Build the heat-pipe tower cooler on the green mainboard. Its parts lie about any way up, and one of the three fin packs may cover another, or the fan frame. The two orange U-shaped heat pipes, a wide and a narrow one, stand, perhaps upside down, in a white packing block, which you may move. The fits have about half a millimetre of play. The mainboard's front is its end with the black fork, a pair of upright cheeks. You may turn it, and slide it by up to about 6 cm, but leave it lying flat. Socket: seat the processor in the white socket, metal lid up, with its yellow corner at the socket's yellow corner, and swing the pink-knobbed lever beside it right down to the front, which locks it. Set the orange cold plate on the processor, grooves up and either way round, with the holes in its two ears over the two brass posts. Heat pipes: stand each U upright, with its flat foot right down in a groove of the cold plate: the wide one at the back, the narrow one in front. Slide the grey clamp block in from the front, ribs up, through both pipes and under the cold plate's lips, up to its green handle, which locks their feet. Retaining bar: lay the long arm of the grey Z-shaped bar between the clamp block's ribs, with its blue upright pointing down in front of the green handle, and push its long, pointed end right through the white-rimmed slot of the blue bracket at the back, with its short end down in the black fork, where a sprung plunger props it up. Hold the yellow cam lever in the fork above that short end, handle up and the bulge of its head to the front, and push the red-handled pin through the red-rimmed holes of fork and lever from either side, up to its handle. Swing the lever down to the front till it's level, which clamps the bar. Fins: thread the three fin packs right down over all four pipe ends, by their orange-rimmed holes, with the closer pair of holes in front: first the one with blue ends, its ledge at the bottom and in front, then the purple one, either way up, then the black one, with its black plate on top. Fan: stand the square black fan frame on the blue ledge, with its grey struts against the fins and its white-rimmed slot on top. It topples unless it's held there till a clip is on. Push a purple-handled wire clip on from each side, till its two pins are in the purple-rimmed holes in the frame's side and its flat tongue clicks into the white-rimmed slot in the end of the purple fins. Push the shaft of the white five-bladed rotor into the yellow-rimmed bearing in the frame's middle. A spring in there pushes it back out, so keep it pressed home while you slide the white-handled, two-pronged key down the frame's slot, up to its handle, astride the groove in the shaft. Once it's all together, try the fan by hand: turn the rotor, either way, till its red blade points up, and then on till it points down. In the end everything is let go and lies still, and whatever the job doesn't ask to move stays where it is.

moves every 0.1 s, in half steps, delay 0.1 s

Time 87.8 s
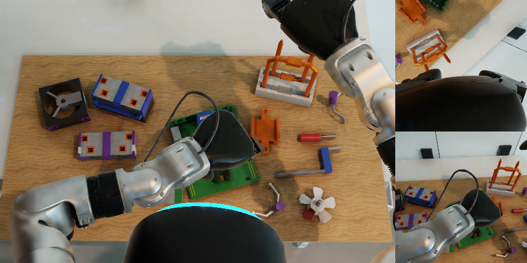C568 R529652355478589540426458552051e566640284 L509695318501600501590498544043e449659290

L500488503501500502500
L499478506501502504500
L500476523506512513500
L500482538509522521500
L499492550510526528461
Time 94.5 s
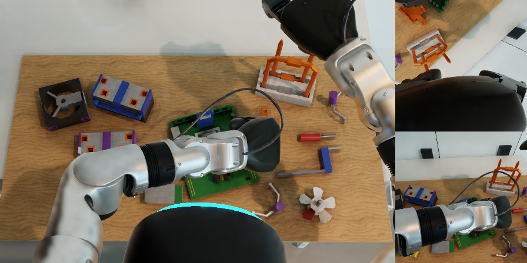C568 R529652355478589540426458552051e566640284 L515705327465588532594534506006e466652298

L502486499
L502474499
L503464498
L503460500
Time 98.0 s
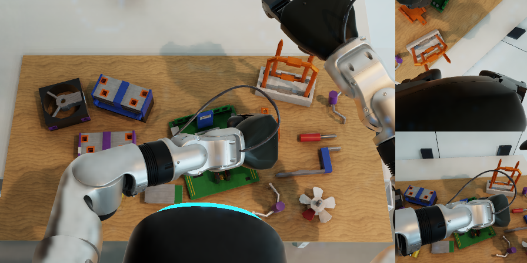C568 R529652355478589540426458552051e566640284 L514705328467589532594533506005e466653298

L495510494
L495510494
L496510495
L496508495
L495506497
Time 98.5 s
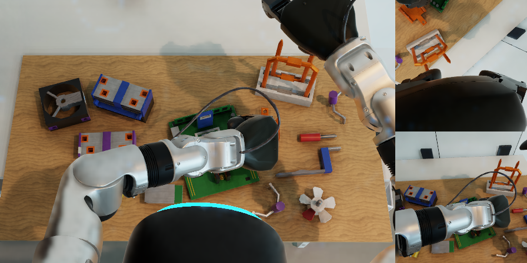C568 R529652355478589540426458552051e566640284 L514706328467589532594533506005e466653298

L500500500500500500500
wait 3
L500488500
L500474500
L487438506500496490500
L475406517500490477500
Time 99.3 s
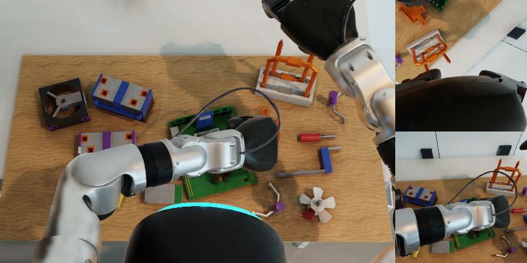C568 R529652355478589540426458552051e566640284 L513704327466588532594534506005e464652298

L470402524501486463529
L475410523502484455529
L470422527504482451522
L468424531506482449515
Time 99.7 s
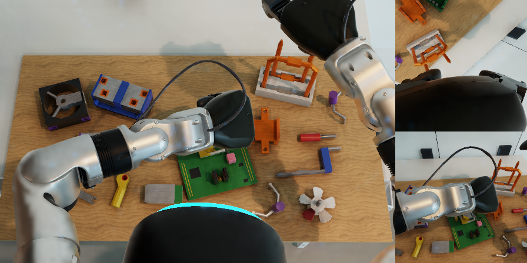C568 R529652355478589540426458552051e566640284 L504691331477593529597519516018e451648297

L468424533507482451510
L466424535507482451508
L463424534507482451506
L459424535506480449505
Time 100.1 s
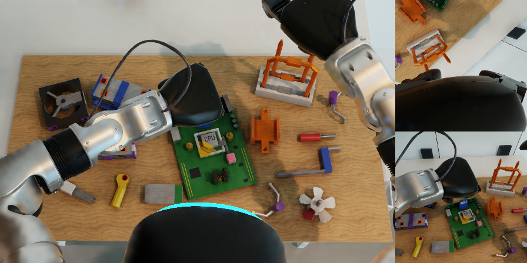C568 R529652355478589540426458552051e566640284 L494681337500596528595491530026e439646292

L459422535507480451505
L457422537507480451505
L456422538507480451505
L450424537507480451500
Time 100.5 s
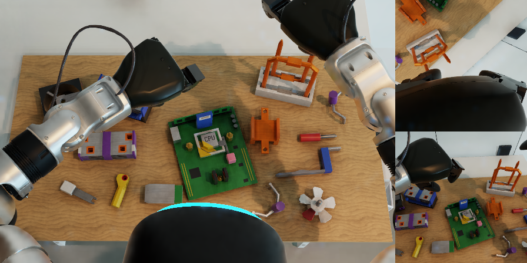C568 R529652355478589540426458552051e566640284 L485671342521593530585468541026e433643287

L449422538508478453500
L447422540508478453500
L461434531507482464500
L470448524506488472500
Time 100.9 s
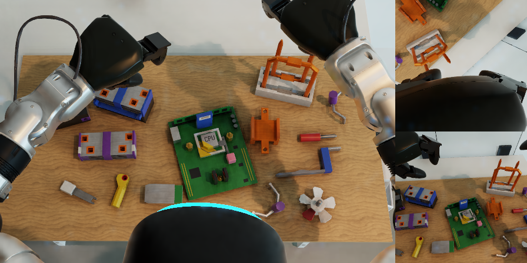C568 R529652355478589540426458552051e566640284 L478663347537586534571450549027e430642284

L484464515506492485500
L490474510505496491500
L493478508506496495500
L493480508506496495500
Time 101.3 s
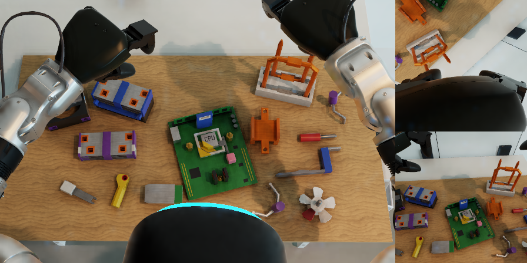C568 R529652355478589540426458552051e566640284 L475660348542584535566445551027e429642284

L493478508506496495500
L496478508506496495500
L498484504505498496500
L498490504
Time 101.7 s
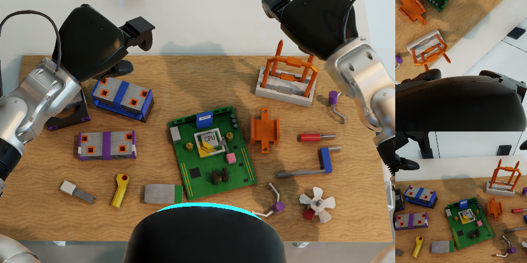C568 R529652355478589540426458552051e566640284 L475658349543582538565443551027e429642284

L500494503
hold
hold
hold
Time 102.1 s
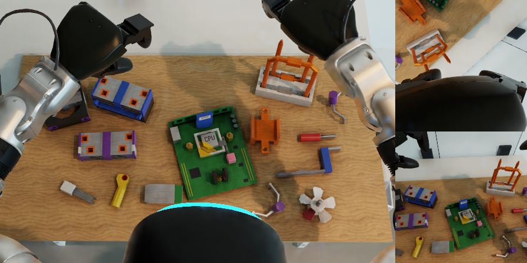C568 R529652355478589540426458552051e566641283 L475657349543582538564443551027e429641284

hold
R503518475494510502521
R505536452487518506521
R502534445487520506517
R502530448488524507512
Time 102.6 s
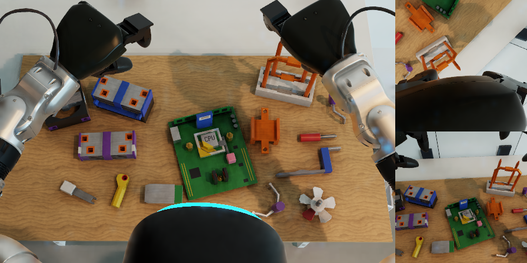C568 R530658349479591535431461561063e568644280 L475657349543582538564443551027e429641284

R506536444485526507508
R507532454487524506506
R506534457487526506506
R509546457483530508505
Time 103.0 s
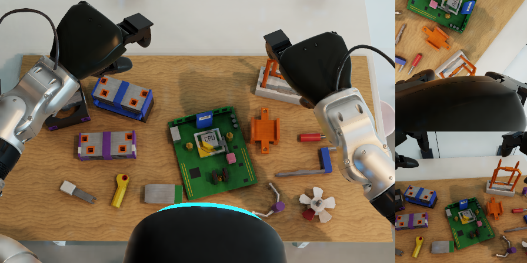C568 R531664340480593530443464574067e570648275 L475657349543582538564443551027e429641284

R509562454479534509505
R507562461478534507505
R510562471478536507505
R510564477477536506500
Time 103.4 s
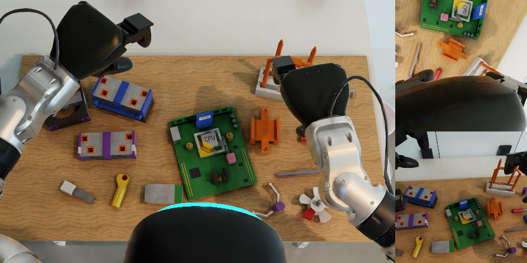C568 R532675334479596520462473588067e568654273 L475657349543582538564442551027e429641284

R512568486475536507500
R515570493475536507500
R517570505475536507500
R516570513475536504500
